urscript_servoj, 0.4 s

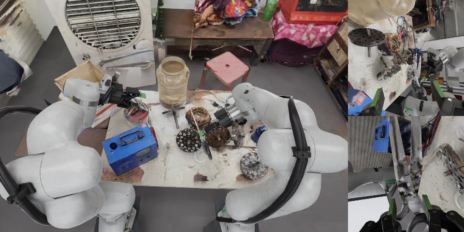R joints 8 -3 -11 -143 54 99 -72, 349 -111 228, -32 81 -49, 47 -31 -83, 51. L joints 0 -18 13 -143 -63 110 39, 459 197 346, 21 -85 -49, -1 -50 87, 85. Camera -173 37 1170, 55 0 -83, 3 -100 2
servoj([0.1478, -0.0477, -0.1885, -2.5024, 0.9338, 1.7287, -1.2516]) # right
rq_move(107) # right
servoj([-0.0014, -0.3087, 0.2302, -2.4996, -1.1017, 1.9192, 0.6862]) # left
rq_move(7) # left

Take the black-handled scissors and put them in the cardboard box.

servoj([0.1553, 0.0028, -0.1857, -2.4330, 1.1240, 1.6136, -1.1730]) # right
rq_move(224) # right
servoj([-0.0475, -0.2775, 0.2559, -2.5530, -1.2539, 1.8196, 0.8334]) # left
rq_move(6) # left
